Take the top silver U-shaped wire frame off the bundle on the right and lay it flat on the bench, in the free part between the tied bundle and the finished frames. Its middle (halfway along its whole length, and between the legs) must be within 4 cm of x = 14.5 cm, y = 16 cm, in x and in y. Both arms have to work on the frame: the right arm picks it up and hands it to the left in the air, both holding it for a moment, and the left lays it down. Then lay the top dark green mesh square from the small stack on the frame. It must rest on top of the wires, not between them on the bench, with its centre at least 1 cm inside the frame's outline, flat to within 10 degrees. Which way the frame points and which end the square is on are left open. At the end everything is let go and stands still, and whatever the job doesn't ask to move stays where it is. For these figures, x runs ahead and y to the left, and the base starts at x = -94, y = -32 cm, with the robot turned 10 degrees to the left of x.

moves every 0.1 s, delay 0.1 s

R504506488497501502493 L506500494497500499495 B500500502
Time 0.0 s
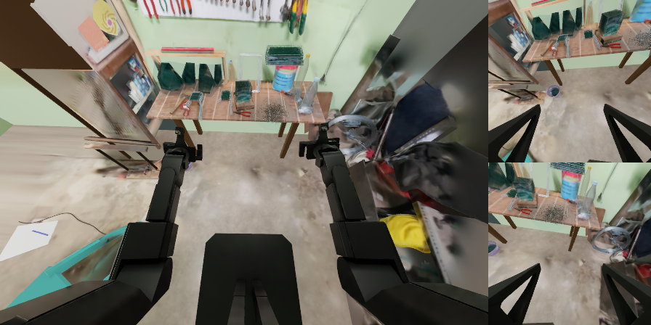C560 R573627350509552585599483500100e580607231 L435632348489554583599516503099e431607230

R508511478493502503493 L514500488494500498494
R512516467491503504486 L518497485494500497487
R514513466492503504490 L524496485494501496491
R516509469493502503495 L525496487495501496495
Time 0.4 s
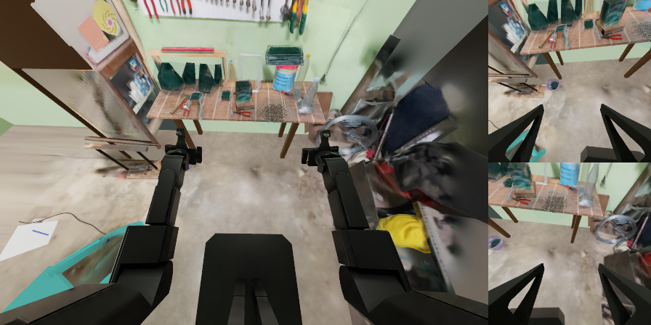C560 R575634341508561579599489499085e580607226 L437633343489562577599515502086e432607229

R517509470492502502490 L524496486495501496489
R518510469492503502490 L524497483493500496489
R516510469493503503494 L525496483493500496495
R516511468492503503489 L526495485494501497490
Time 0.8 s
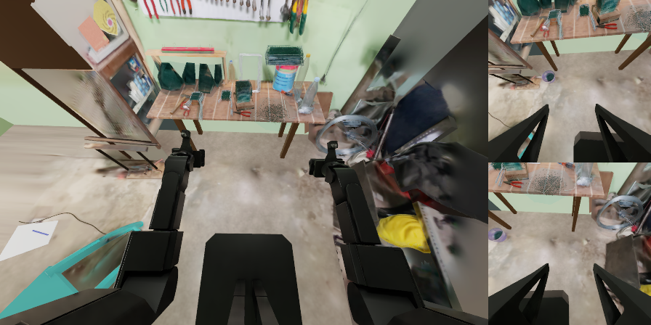C560 R579640328507571570600494496072e582606217 L444633337491571570599511501072e436608226

R517510468491502503489 L525495484494501497490
R516509469492502502495 L524496484493500496494
R517510469492503502490 L525497483493500496490
R515512468492503503490 L525496484494500496490
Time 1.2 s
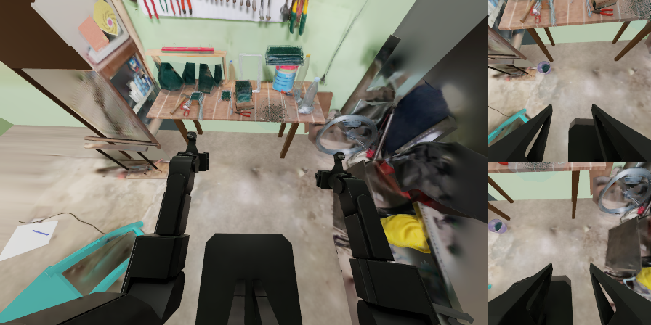C560 R584646316505580560600500493058e584605209 L451632330494579561600508500059e440609224

R516511469492502502494 L524496483494500496494
R517510469492502502490 L522496485494500497492
R516508473493502502490 L520496488495501497492e504501499
R513507477494502502495 L518496491497501497495e501501500
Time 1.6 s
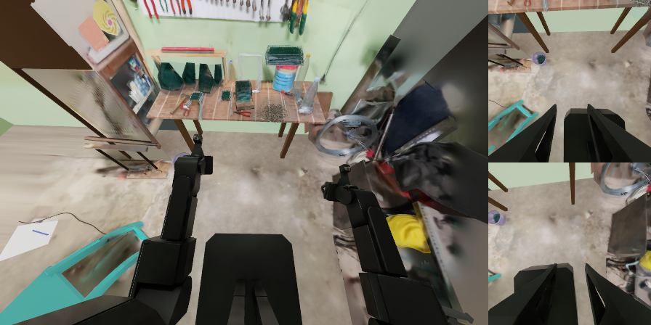C560 R588652303502587549599504489042e585603202 L458632324496585553600505500045e444610223

R511505482496501501500 L514498492497501498500
R509503488497500500500 L509499494498500498500
R508503488497500500494 L508498495498500498494
R508503490497501501494 L510498494498500498494
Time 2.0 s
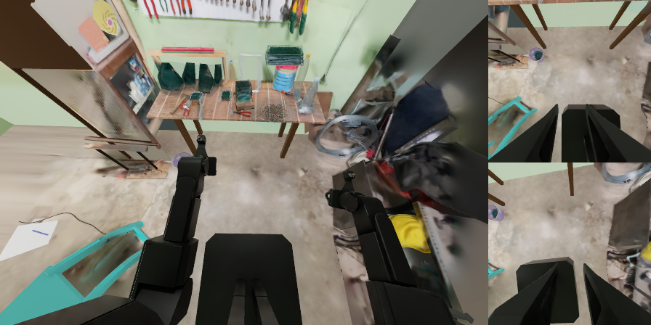C560 R591654297500589545599506487038e587601198 L461631321497587549600504500041e444610223

R508504489497501500500 L512498495499501498500e498500500
R508503491498500500500 L512499494498501498500e497500501
R507503491497500500500 L509499495
R508504490497501500500 L504498496499500498500
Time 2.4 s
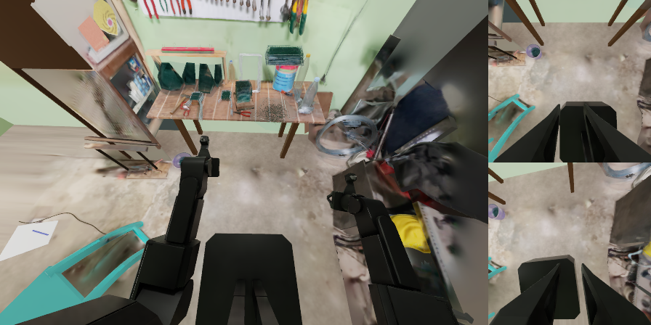C560 R591655295499591542599508486033e587601196 L464631319498588547600502500036e444610223

R508504491497501500500 L504499495
R507504491 L505499496499500499500
R506503494 L504500497
R505502496 L504499499e495500502
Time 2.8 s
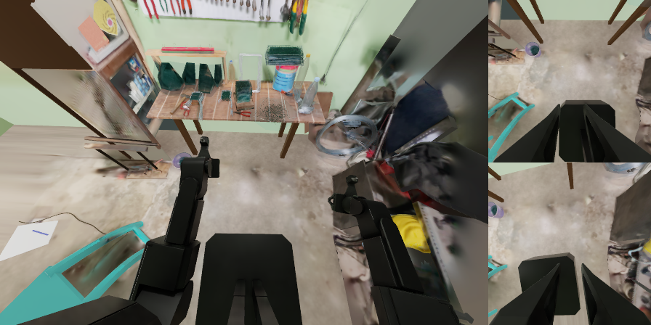C560 R592656292498591540599508485033e588600196 L464631318499589545600501500036e444610223

R505502497 L503498500e495500502
R505502497 L502498500
R504501497 L498498501
R502501498 L498499501
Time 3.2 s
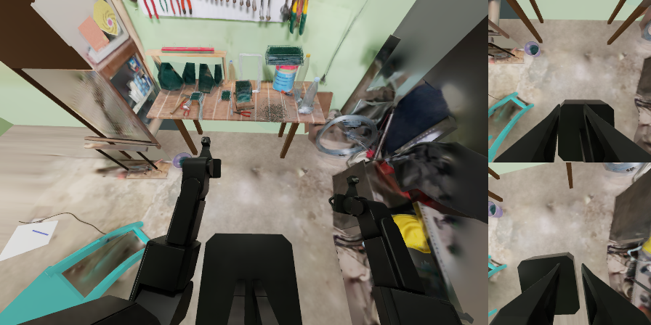C560 R593656292499592540599508485033e588600195 L465631317499589545600501500036e444610223

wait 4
B505500500
B510500500
B515500500
B519500500
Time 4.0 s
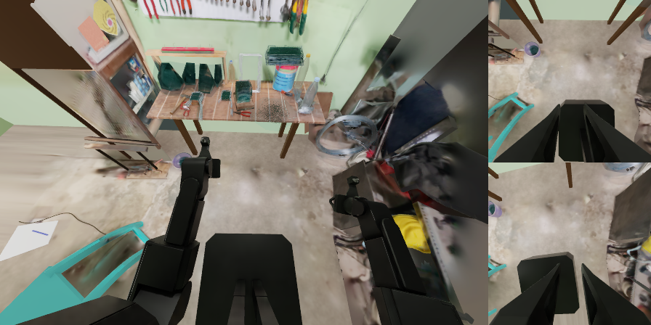C560 R594656292499592540599507485033e588600196 L465631318499589545600501500036e443610224

B520500500
B521501500
B521501500
B521501500
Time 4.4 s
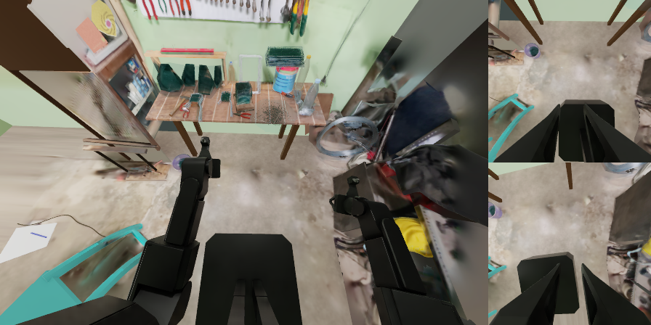C560 R591655289499592540598507484033e585599193 L463630316500589545600501499036e440609222

B521501500
B521501500
B521501500
B521501500
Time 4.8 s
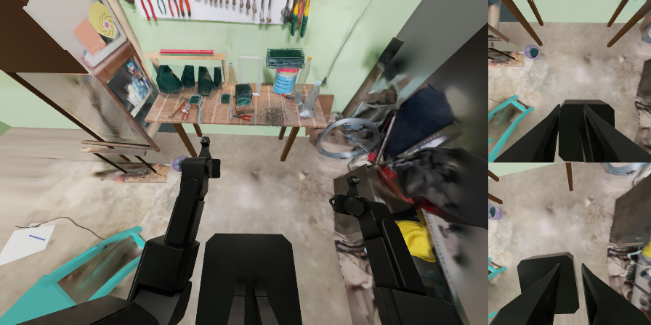C560 R593654294499592540599507485033e588597197 L465629320499589545600501500036e443607226

B521501500
B521501500
B521501500
B521501500
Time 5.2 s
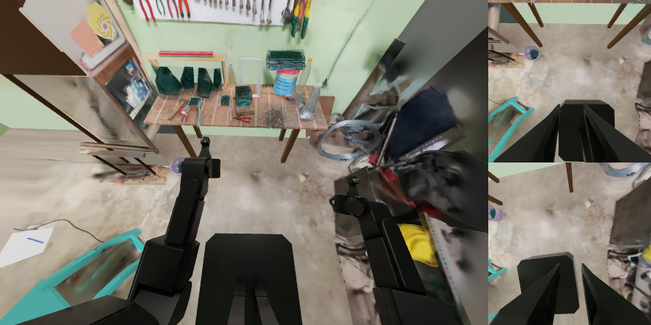C559 R593654294499592539599507486033e588598198 L465629319499589545600501500036e443608225

B521501500
B521501500
B521501500
B521501500
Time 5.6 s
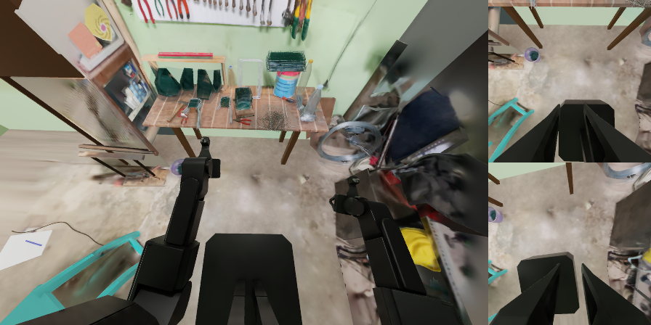C560 R594656291500592540598507484033e588599195 L466630319500589545600501499036e443609225

B521501500
B521501500
B521501500
B521501500
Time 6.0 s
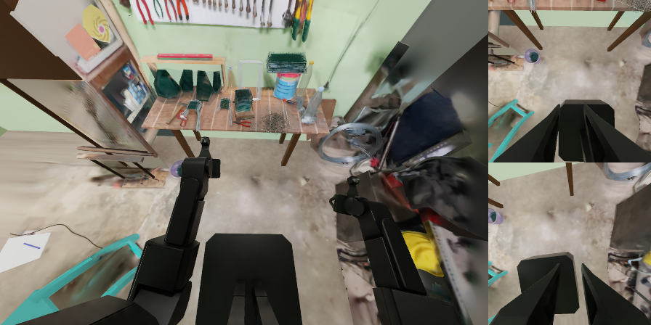C560 R596654294499592540599507484033e590597198 L468628321500589545600501499036e445607227

B521501500
B521501500
B521501500
B521501500
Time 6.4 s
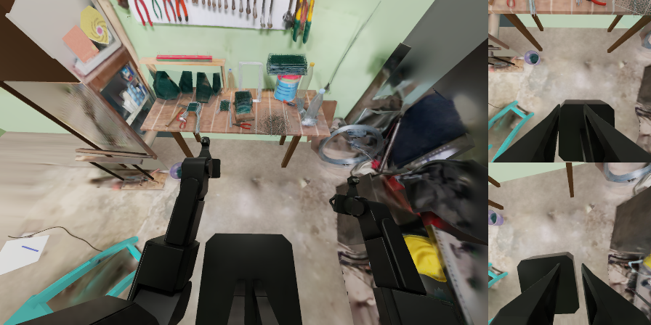C560 R597657289500592540598507484033e590601192 L468632316500589545600501499036e445611222

B521501500
B520502500
B520502500
B520502500
